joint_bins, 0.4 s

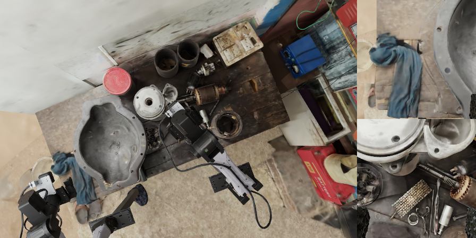R joints 23 95 116 -80 3 1, 348 -168 325, 48 16 -86, 35 -94 3, 79. L joints 12 76 100 -85 6 10, 271 350 322, 48 0 -88, -1 -100 -1, 94. Camera 292 -147 1404, 5 -1 -100, -35 -94 0

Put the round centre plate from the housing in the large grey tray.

148 158 153 134 132 126 189 128 128 128 128 128 128 255
